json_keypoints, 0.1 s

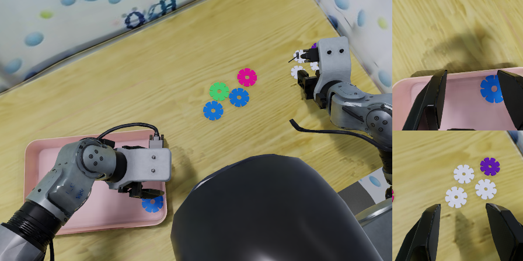R 277 -280 62, 66 -22 -72, -31 -95 0, 41. L 204 69 63, -24 -52 -82, -91 41 1, 51. Camera 87 48 713, 25 -11 -96, -39 -92 0
{"right": {"points": [197.6, -253.7, 147.6, 286.6, -250.6, 61.5, 267.9, -308.8, 61.8]}, "left": {"points": [233.2, 130.6, 161.8, 171.7, 83.3, 63.5, 236.3, 54.1, 62.8]}}

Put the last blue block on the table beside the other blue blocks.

{"right": {"points": [196.8, -252.1, 154.2, 287.2, -248.6, 69.6, 268.5, -307.0, 69.5]}, "left": {"points": [227.6, 142.2, 162.4, 162.5, 98.2, 64.9, 226.0, 65.3, 63.6]}}
